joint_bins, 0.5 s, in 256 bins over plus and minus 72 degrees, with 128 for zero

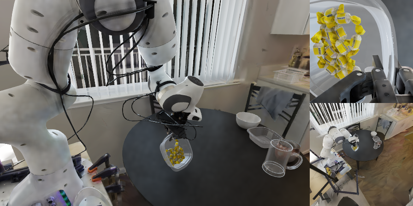R joints -50 30 44 -135 -2 151 -17, 496 30 158, -4 35 -94, -16 92 35, 15. Camera 38 -508 652, 52 76 -40, 83 -56 0

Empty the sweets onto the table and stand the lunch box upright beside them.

128 128 128 128 128 128 128 0
